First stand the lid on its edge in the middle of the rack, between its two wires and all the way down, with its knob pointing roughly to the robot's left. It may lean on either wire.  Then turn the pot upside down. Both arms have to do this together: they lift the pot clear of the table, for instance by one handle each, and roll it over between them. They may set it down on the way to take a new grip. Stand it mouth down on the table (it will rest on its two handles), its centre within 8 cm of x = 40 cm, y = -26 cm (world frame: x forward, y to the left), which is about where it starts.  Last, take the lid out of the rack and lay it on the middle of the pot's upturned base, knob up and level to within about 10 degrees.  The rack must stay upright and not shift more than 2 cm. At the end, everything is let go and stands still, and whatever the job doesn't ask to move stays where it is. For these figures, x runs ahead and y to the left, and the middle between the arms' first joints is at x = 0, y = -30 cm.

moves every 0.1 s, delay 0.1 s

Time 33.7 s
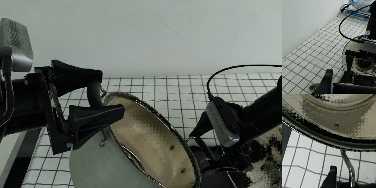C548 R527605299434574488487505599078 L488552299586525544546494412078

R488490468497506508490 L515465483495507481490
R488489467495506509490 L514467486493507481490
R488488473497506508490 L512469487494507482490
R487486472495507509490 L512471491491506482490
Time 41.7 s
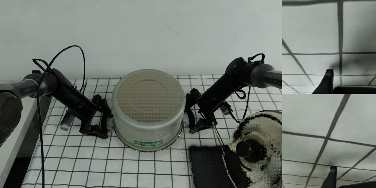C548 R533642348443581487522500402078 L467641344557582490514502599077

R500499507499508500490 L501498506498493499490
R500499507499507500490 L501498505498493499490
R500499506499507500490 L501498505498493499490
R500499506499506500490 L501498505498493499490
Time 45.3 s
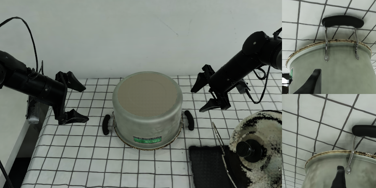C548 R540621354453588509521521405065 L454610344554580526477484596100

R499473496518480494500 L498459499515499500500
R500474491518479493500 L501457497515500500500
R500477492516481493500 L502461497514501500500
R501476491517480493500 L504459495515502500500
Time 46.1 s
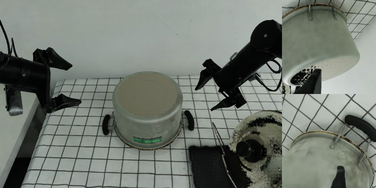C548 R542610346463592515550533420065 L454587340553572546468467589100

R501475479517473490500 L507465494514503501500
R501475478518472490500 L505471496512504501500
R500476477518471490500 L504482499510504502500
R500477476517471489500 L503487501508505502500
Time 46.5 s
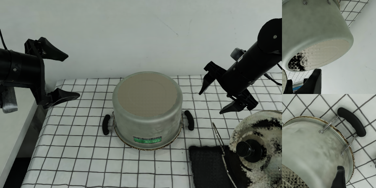C548 R544605338469593517568535435065 L456578338553568551466462586100

R499477476517471489500 L502489502508504503500
R498478476517471489500 L502490502508505503500
R499479475517471490500 L502490503508505503500
R499481475516471490500 L502490503508505503500
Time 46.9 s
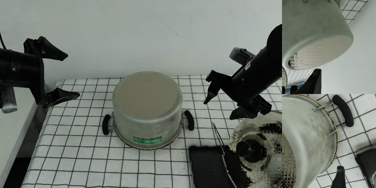C548 R545600328476595521584532456065 L456578337553567551466462586100

R500481476516471490500 L502491503507504503500
R500482476516471490500 L501493502506503503500
R502484476516470490500 L500495502504502502500
R504486475516470489500 L500497502503501501500
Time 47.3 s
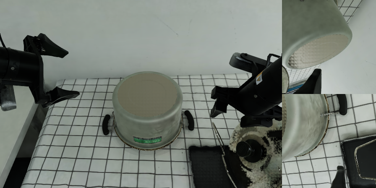C548 R546597318481595526595525479065 L456576337554566552469458585100

R507489477515471489500 L500499502
R507491481514474491500
R506492486513477493500
R504493489512480494500
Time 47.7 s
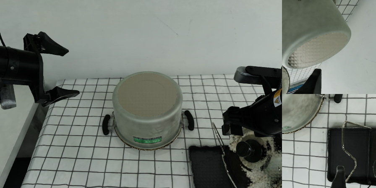C548 R550596309485594531599515501065 L457575338554565553470456585100

R503493492511481495500
R501493495510483496500
R500493497509484497500
R499493497508485497500
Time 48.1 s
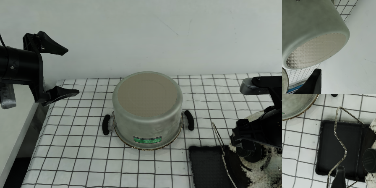C548 R553597305487593534599510511065 L456575338554565554470455584100

R499493497508485497500
R499493497508485497500
R498493499508486498500
R496493501510466490500
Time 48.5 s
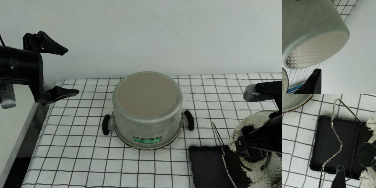C548 R555597303488593535598506516065 L456575338554565554470455584100

R494492503513447482500
R494492504515432475500
R494491504515427473500
R493491504515425473500
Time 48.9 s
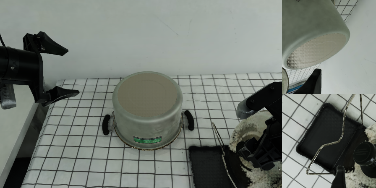C548 R556598302488593535580488559065 L456576338554565554470455584100

R493491504515425473500
R493491504512446482500
R493492503509467491500
R493492503507484498500
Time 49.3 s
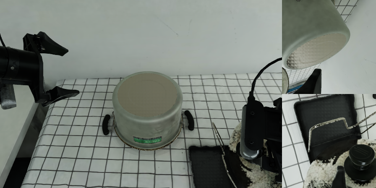C548 R556598302488593535523468592065 L456576338554565554470455584100

R493491504506489500500
R493491504506490501500
R493491504506491501500
R494493503505492501500
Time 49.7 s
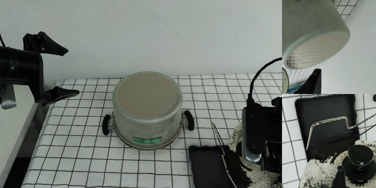C548 R555597302487592536518466592065 L456576338554565554470455584100

R495496502503494500500
R497498500501495500500
R498499500
hold
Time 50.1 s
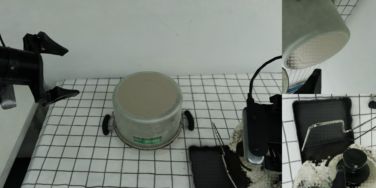C548 R554596303485591538513463592065 L456576338554565554470455584100

hold
hold
hold
R502514504500502499500
R504528507499503499500
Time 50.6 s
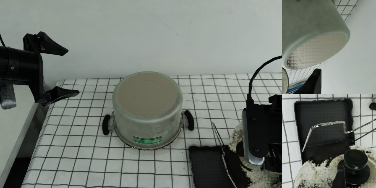C548 R554596303484591538512463592065 L456576338554565554470455584100

R505536508498504498500
R504542510497503498500
R502544512498503498500
R502532509
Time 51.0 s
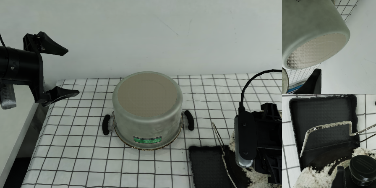C548 R554606305486591538514464592064 L456576338554565554470455584100

R501523507
R502517505
R502513503
R503510500
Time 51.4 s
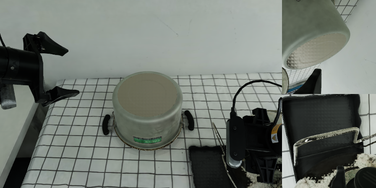C548 R554612308486591538515464592064 L456576338554565554470455584100

R503508499
R503507498
R503506498498500499460
R503506498498500499460
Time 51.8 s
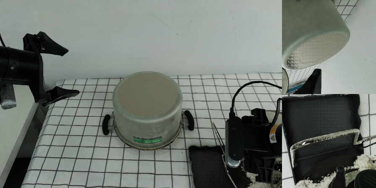C548 R554613308486591538515464592057 L456576338554565554470455584100

R502497498499500499460
R499487499500500499465
R497466504502503502465
R495445509505505506465
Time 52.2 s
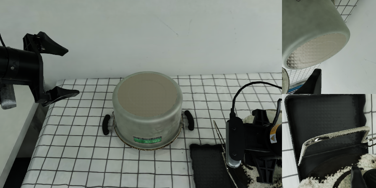C548 R555613308487592537516465592036 L456576338554565554470455584100

R494430514509507510490
R493425515511507512490
R492426516511509514490
R492427517511509516490
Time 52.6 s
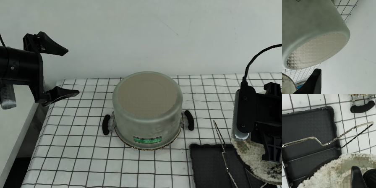C548 R553594313483587545525459588036 L456576338554565554470455584100

R486432519511510519490
R481437521511509520490
R472453523509509521490
R466468525508507521490
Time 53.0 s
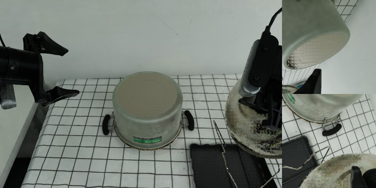C548 R549574320474578557542457580036 L456576338554565554470455584100

R470479521506505518490
R466485520506504518490
R462487521506504519490
R463487521507504518490
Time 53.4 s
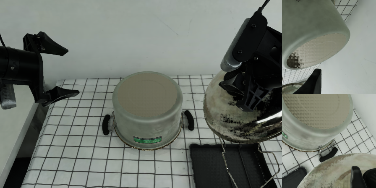C548 R540572327465571561555462574036 L456576338554565554470455584100

R462491521506503518490
R461494521505503519490
R462495520505503518490
R461496520505503519490
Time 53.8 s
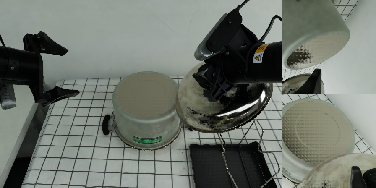C548 R528573334457562566564470571036 L456576338554565554470455584100

R460496520505503519490
R463495519505503518490
R462495519505503519490
R462495519506503519490
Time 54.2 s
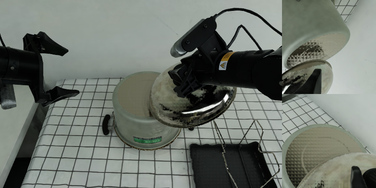C548 R516577340450553568572481567036 L456576338554565554470455584100

R465494519506502518490
R475491512505501514490
R480490510505500512490
R481489509505500511490
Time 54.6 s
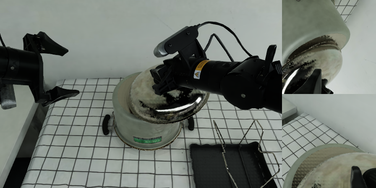C548 R507581346446545571576491564036 L456576338554565554470455584100

R481490509505500511490
R483490507504500510490
R485487506504500510490
R487487505504500508490
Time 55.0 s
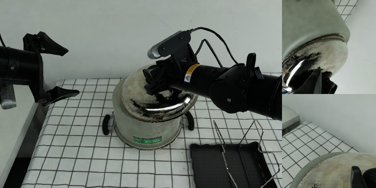C548 R503583349443540572577496564036 L456576338554565554470455584100

R488487505504500508490
R489487504504500507490
R488487504504500507490
R489487504503500506490
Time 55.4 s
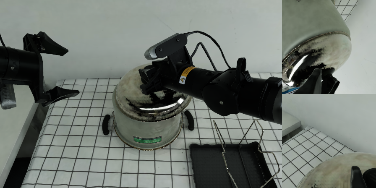C548 R500584350441537572578499563036 L456576338554565554470455584100

R491486503504500505490
R494485501504500504490
R495484500504499503490
R496483500504499503490
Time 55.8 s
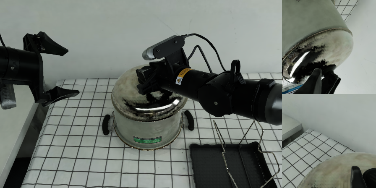C548 R499585351441536573578502562036 L456576338554565554470455584100

R497483500504499503490
R497483501504499503490
R497484501504500503490
R498485501503500502490
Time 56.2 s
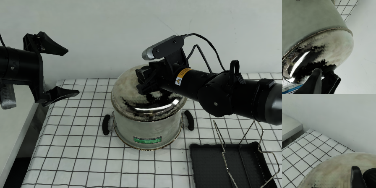C548 R498585351440535572578502563036 L456576338554565554470455584100

R499489500503500501490
R500493500
R500496499
R500498499
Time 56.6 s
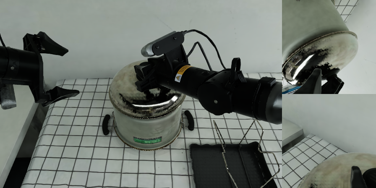C548 R498582351440532573578501563036 L456576338554565554470455584100

hold
hold
hold
hold
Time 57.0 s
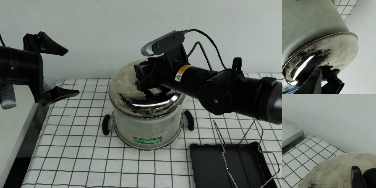C548 R498582351440532573578501563036 L456576338554565554470455584100

R501507500500500501490
R502515499501500503490
R502520499
R501525499
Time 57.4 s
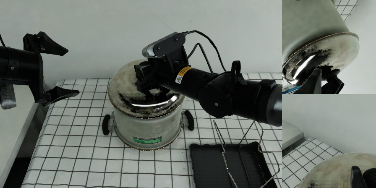C548 R498582351439529574578502563036 L456576338554565554470455584100

R500523500
R500521500
R501516500
R501512501
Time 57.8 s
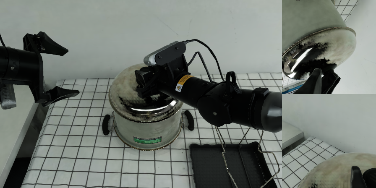C548 R498586351439528574578502563036 L456576338554565554470455584100

R501511500
R500511500
R500511500498500498530
R500510500498500499530
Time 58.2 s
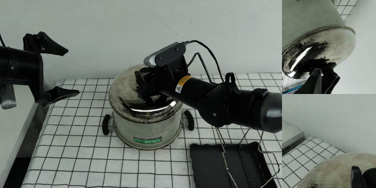C548 R498586351439528574578502563038 L456576338554565554470455584100

R501507500498500499525
R501509500497500498506
R501509499497500498500
R501509499498500498500
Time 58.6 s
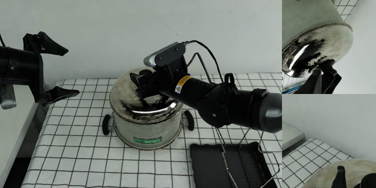C548 R497586351438527574577503563064 L456576338554565554470455584100

R501507500
R506502493
R512496486498500499500
R519487478
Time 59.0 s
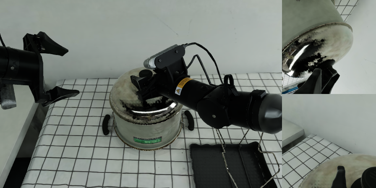C548 R498588350439529573577503563064 L456576338554565554470455584100

R522477474
R522475475
R515481483
R519477478
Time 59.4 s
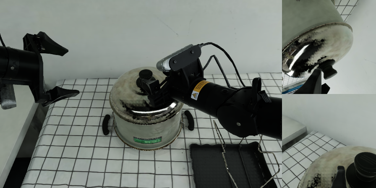C548 R504583342439530573577503563064 L456576338554565554470455584100

R526470471
R521475476
R512484487
R505494496
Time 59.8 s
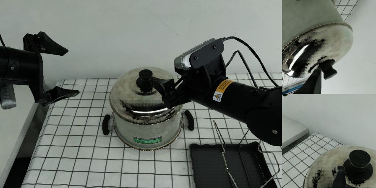C548 R510575334439529573577503564064 L456576338554565554470455584100

R503498499
R502497499
R502497499
R501498500
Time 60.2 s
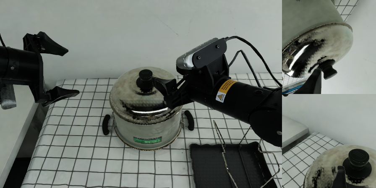C548 R511575334439530573577503564064 L456576338554565554470455584100

hold
hold
hold
hold
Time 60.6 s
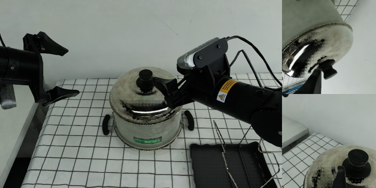C548 R511575334439530573577503563064 L456576338554565554470455584100

hold
hold
hold
hold
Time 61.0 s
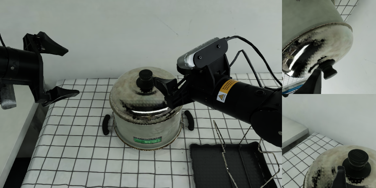C548 R511575334439530573577503563064 L456576338554565554470455584100

hold
hold
hold
hold
